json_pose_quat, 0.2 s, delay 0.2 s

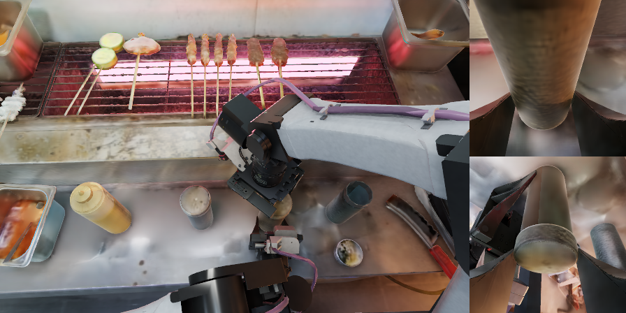R 246 -86 150, 1 0 -100, 75 -66 0, 63. L 237 -88 28, 100 -4 -6, -4 -100 1, 58. Camera 59 9 708, 46 -2 -89, -2 -100 1
{"right": {"position": [0.246, -0.086, 0.150], "rotation": [0.000, 0.910, 0.414, 0.003], "gripper": 0.063}, "left": {"position": [0.237, -0.088, 0.028], "rotation": [0.016, 0.727, -0.012, 0.686], "gripper": 0.058}}

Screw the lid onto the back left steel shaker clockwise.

{"right": {"position": [0.249, -0.086, 0.173], "rotation": [0.003, 0.860, 0.510, 0.000], "gripper": 0.075}, "left": {"position": [0.236, -0.087, 0.029], "rotation": [0.012, 0.726, -0.010, 0.688], "gripper": 0.044}}
